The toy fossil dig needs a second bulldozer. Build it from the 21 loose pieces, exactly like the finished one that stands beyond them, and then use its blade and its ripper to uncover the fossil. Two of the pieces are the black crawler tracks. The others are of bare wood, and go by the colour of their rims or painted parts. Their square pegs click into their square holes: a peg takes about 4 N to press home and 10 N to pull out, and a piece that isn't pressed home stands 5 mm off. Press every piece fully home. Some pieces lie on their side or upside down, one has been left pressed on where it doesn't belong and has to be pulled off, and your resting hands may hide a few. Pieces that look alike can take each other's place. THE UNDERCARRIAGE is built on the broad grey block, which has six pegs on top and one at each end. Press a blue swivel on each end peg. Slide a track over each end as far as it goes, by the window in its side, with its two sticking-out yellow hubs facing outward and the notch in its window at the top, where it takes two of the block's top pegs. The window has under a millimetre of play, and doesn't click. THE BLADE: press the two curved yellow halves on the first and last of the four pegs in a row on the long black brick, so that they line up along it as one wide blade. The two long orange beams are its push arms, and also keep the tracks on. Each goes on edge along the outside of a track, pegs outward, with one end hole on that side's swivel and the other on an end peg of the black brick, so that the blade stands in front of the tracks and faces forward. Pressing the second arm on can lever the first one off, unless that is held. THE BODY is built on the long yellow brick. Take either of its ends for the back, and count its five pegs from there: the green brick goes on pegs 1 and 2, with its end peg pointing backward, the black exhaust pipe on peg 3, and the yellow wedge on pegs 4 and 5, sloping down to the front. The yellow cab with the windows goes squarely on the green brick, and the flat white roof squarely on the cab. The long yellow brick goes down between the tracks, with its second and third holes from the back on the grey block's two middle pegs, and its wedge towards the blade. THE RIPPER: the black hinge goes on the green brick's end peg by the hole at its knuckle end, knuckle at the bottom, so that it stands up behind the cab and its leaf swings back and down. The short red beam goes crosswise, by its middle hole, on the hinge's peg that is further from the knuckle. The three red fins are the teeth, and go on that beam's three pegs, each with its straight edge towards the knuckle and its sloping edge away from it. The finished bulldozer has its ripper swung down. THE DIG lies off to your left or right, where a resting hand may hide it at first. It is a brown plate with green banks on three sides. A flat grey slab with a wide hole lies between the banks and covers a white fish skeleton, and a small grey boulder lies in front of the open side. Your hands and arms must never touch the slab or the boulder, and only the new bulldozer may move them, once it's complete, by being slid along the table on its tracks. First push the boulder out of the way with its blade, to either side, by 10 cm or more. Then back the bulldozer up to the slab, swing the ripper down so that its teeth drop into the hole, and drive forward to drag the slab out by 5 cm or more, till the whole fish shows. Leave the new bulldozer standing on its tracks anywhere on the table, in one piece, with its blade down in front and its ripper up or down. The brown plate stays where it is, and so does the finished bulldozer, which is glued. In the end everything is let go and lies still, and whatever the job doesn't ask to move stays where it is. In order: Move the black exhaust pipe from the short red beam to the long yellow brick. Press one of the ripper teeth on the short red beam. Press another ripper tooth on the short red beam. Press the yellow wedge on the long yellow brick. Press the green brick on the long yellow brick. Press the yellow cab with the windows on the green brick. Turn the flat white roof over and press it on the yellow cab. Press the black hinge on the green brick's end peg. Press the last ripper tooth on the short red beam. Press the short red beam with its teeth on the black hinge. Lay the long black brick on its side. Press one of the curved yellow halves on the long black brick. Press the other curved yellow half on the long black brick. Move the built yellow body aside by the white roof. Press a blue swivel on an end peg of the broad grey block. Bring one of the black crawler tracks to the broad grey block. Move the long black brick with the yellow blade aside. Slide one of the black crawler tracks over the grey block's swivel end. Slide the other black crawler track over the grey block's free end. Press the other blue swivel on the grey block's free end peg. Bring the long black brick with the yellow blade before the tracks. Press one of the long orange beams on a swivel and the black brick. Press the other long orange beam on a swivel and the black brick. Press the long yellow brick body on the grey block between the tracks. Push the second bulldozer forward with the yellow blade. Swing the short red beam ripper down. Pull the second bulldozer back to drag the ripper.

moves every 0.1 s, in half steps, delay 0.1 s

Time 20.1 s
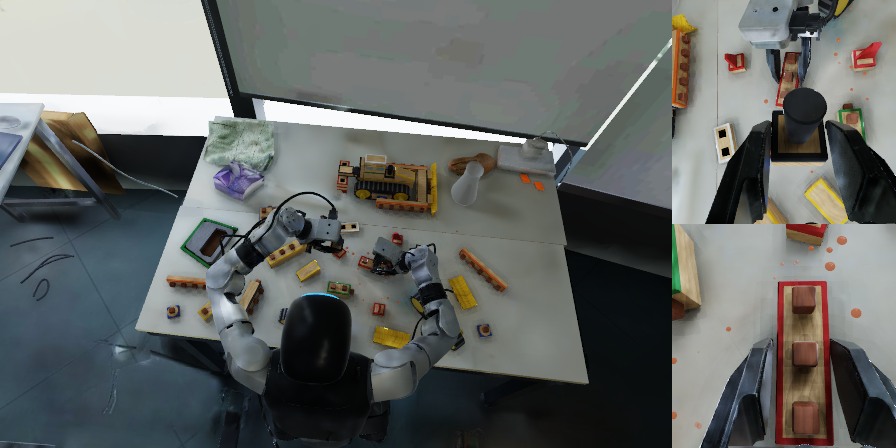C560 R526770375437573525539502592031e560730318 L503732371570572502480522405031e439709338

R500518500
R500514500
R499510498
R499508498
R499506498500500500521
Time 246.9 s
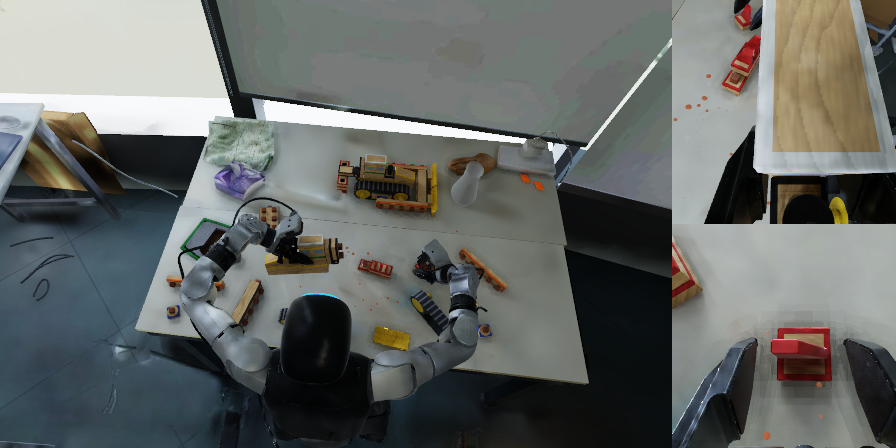C560 R562774377458574553579502561051e568724310 L486735364584551483496473404032e427705331

R527464472
R523460474
R515464482490502495500
R510466491479502486500
R506472494470502478500
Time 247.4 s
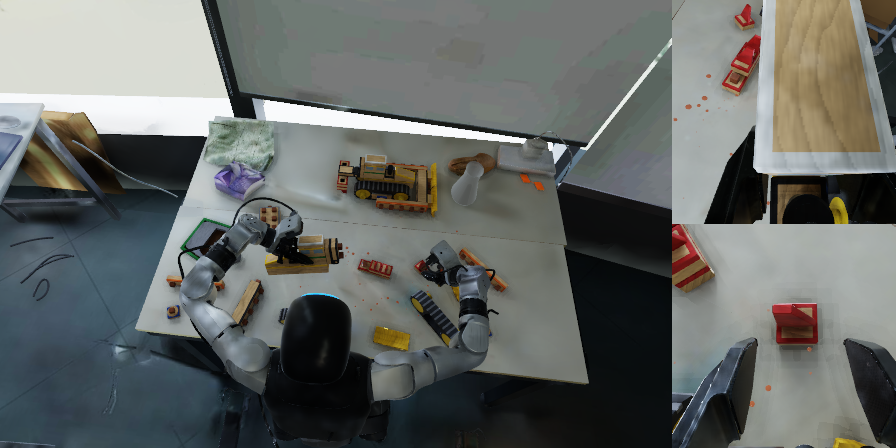C560 R565766373460576551579501562051e571719307 L486735364584551483496473404032e427705331

R511478488464504474500
R510482491464506472500
R508486491464506472500
R508500491462506472500
R514508491462508472500
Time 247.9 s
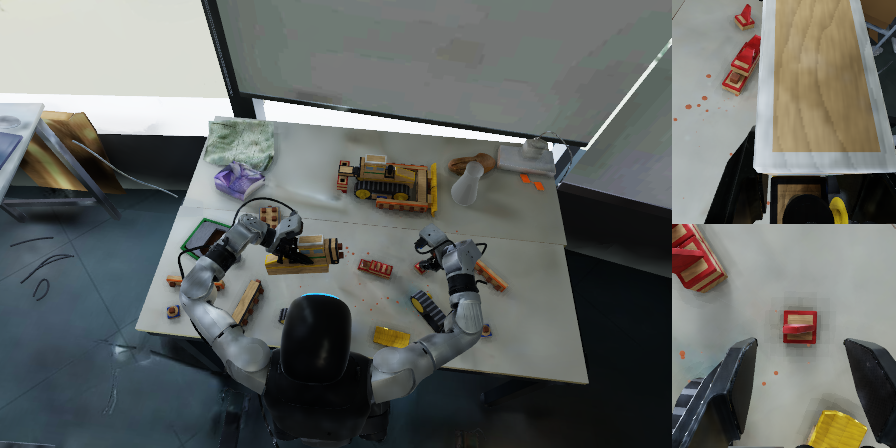C560 R563759375474591532577500564051e567712316 L486735364584551483496473404032e427705331

R518514490475508481500
R522512489486508490500
R518506490495506497500
R511504494
R506502498
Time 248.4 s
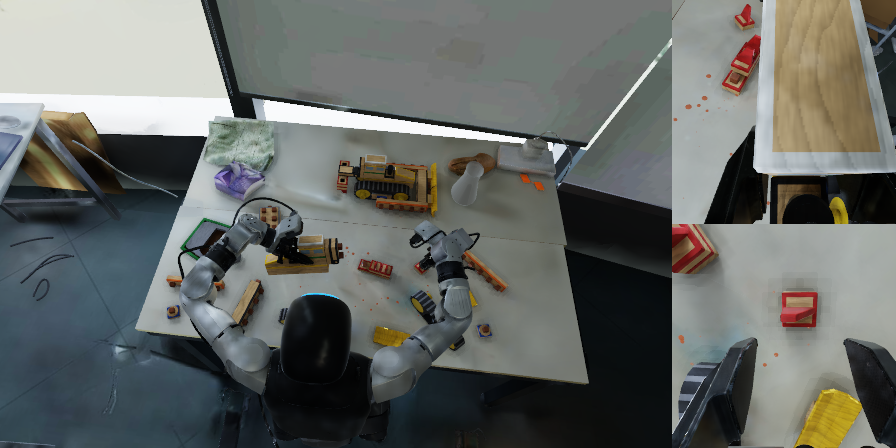C560 R564760374484597519578500562051e563710322 L486735364584551483496473404032e427705331

R508502499
R508502499
R506502500
R506500498
R506500498
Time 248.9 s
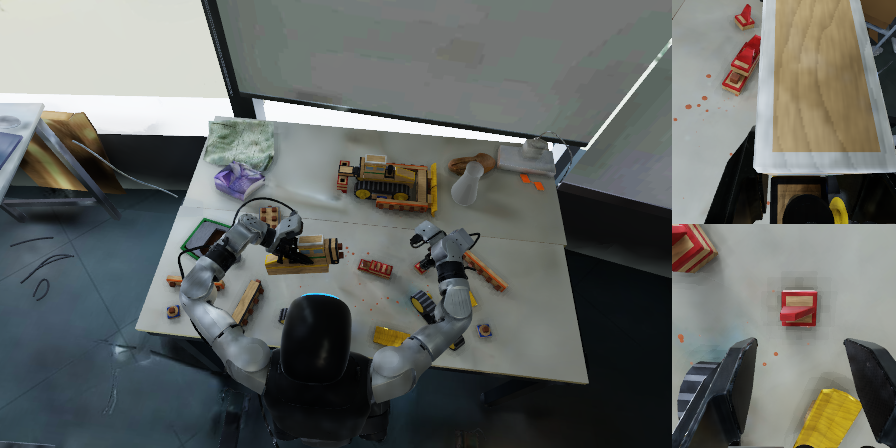C560 R564760374484597519578501562051e562710322 L486735364584551483496473404032e427705331

R506500498
R506500498
R506500498
R506500500
R502522506501504497500
R497542511
R497540511
R499534511
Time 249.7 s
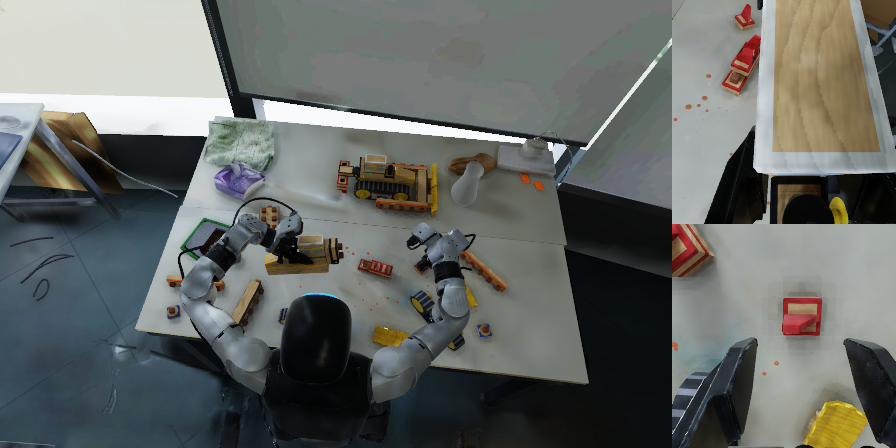C560 R563764375485597519578500563051e561712323 L486735364584551483496473404032e427705331

R502534508
R501532504
R503526503
R503522503
R501522504
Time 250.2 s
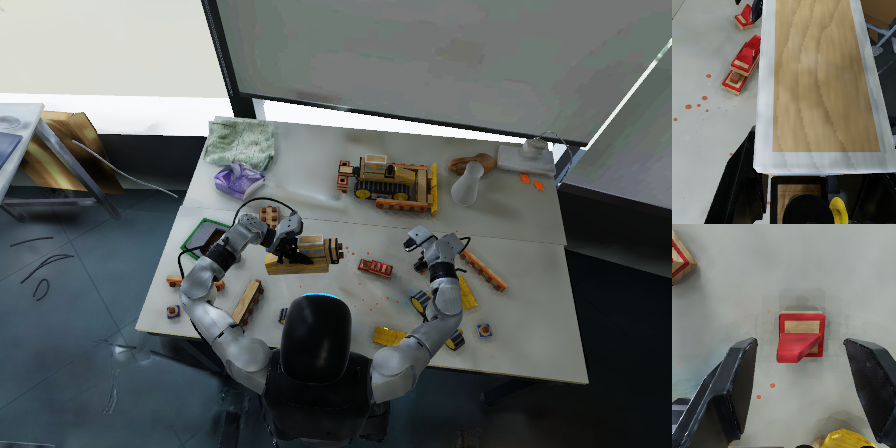C560 R562770376485597519578499562051e559716325 L486735364584551483496473404032e427705331

R505520503
R504518501
R506520500
R506516500
R506514500
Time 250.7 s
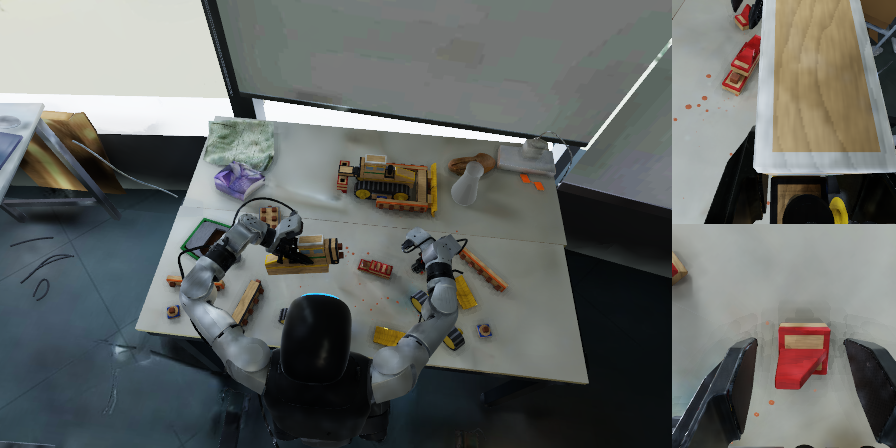C560 R561774377485597520578500562051e557718326 L486735364584551483496473404032e427705331

R508512498
R506510498
R508508498
R507506496500504500460
R507504496500504500460
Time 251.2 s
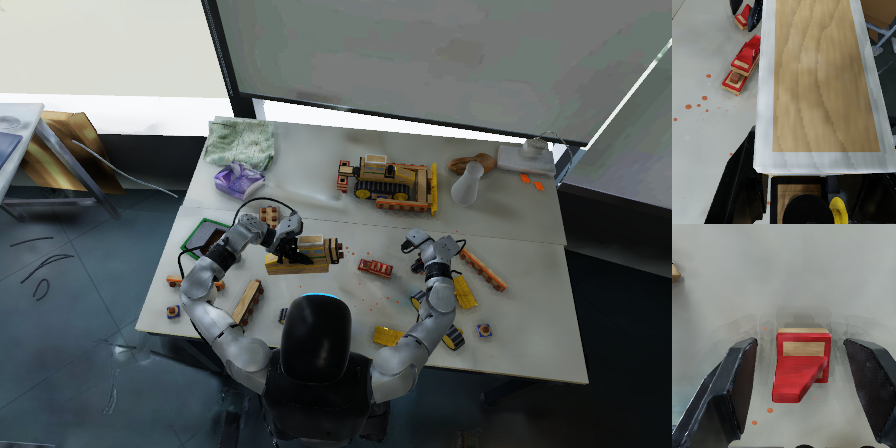C560 R561775378485597520579500562044e556718327 L486735364584551483496473404032e427705331

R505502496500502500462
R505502496500502500470
R505502496500502500470
R506504498498504501470
R505504496
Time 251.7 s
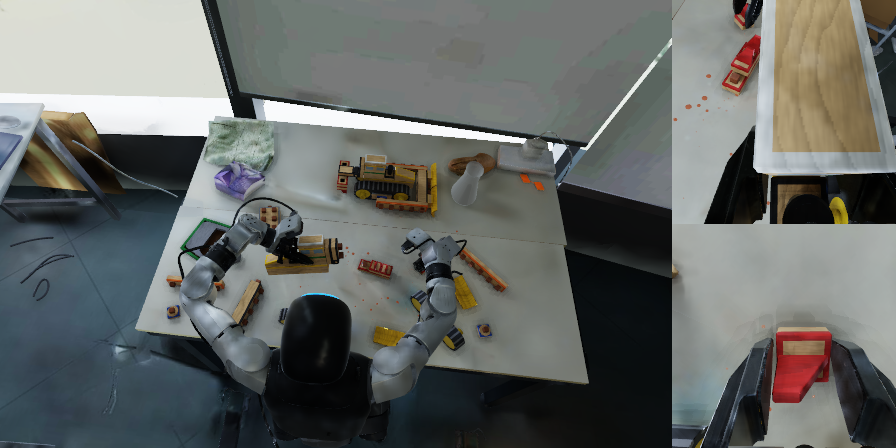C560 R561775377485597520578499562031e557718326 L486735364584551483496473404032e427705331

R508504498
R507502496
R507504496
R507502496
R507502496
R507504496
R507504496
R507502496
R507502496
R507504496
R507504496
R507502496
R507504496
R507504496
R507504496
R507504496
R507488496 L498486480
R508472498 L495470459
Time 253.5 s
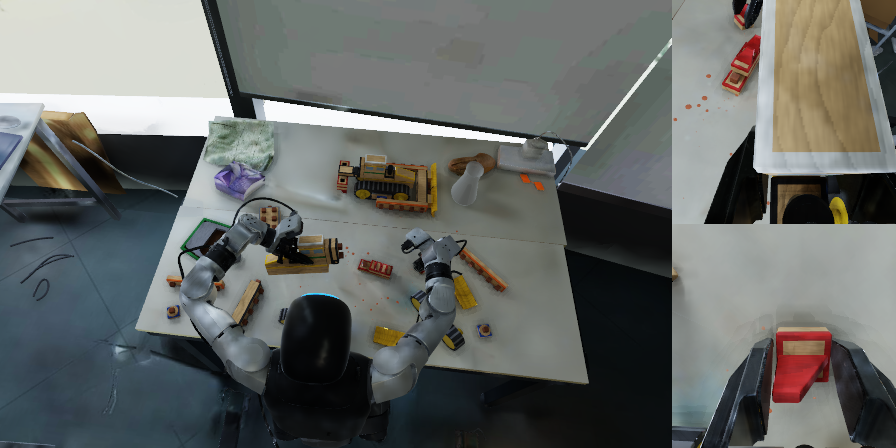C560 R562775377485597520579500561031e557718326 L486735364584551483497474404032e426705330

R499446498500496500490 L499460450
R487428500500490500490 L505460450
R487426498499488498490 L504468459
R476430497497486499490 L502480474
R467432496498484501490 L505488488
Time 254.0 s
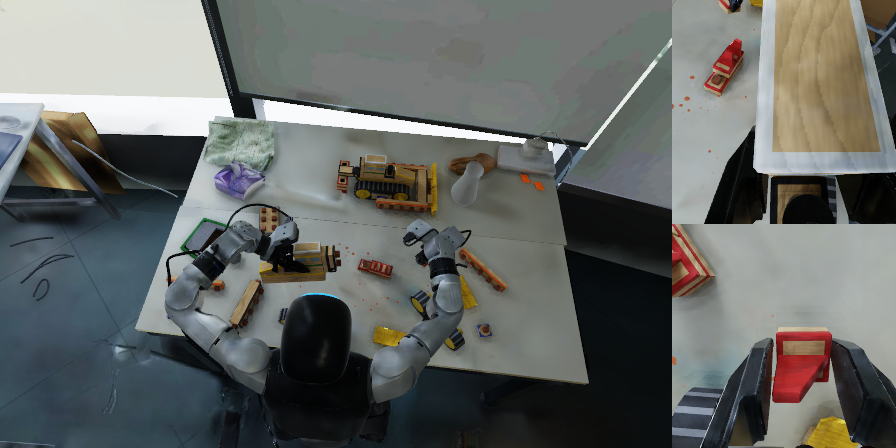C560 R560762378484597520576499565031e559712326 L485728356584552483497473404032e422701324

R463436497498486501490 L503494497
R453444498500486500490 L502494499
R442450498499484498490 L502496499
R439456499499484498490 L503496501
R432468499498484501490 L501496502
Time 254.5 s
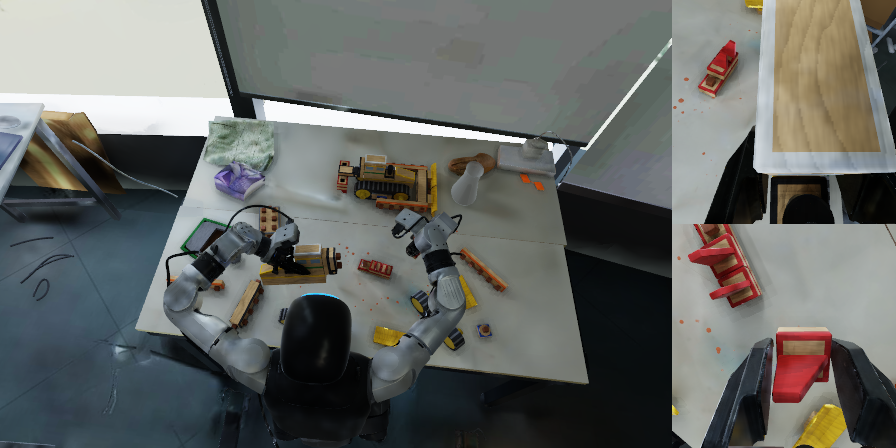C560 R550749378482597518567499574031e558705326 L485728354584552482496473404032e421700324

R424480499498482501490e475472514 L501496502
R424484499500484500490e475472514 L501496502
R421502496499484503490 L501496502
R420522494496482501490 L501496502
R424522499499482503490 L501496502
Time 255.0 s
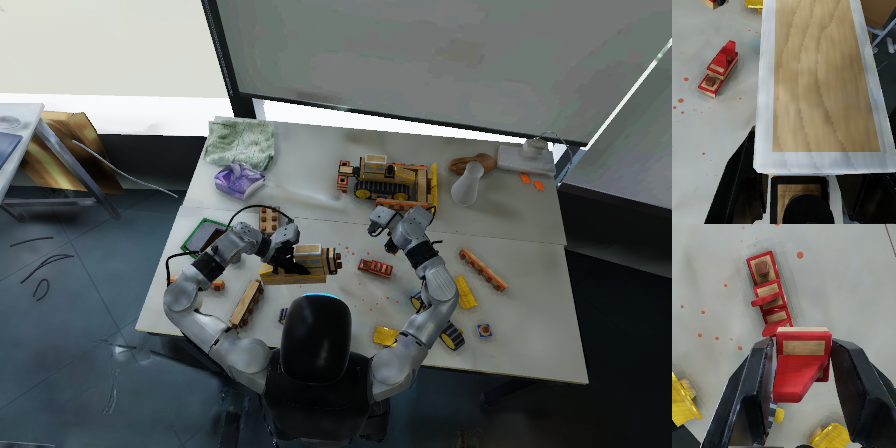C560 R535745377481597514557499582031e553701329 L485728354584552482496473404032e421700324

R433536501499484503490 L501496502
R444548501501484504490
R450550501501484504490
R465528503503490503490
R476524504501492504490
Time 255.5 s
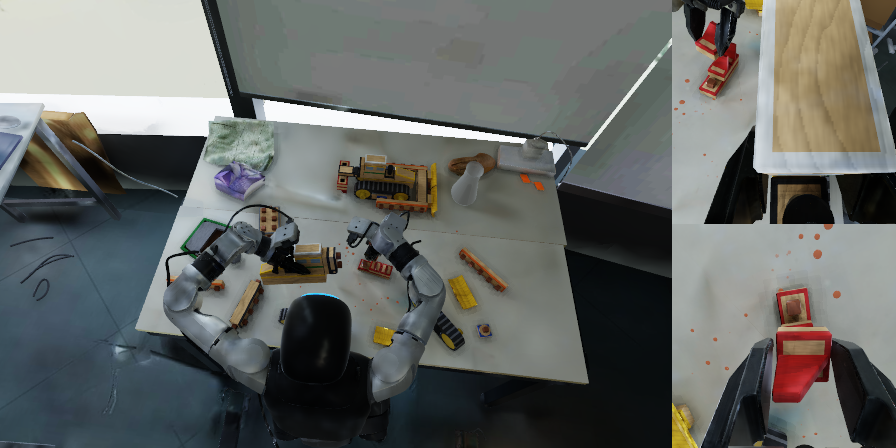C560 R523755377479597510546500589031e548706333 L485727355584551483496473404032e421700324

R487528504501494504490
R486532502501492504490
R491524505503494503490
R492518507
R492514507
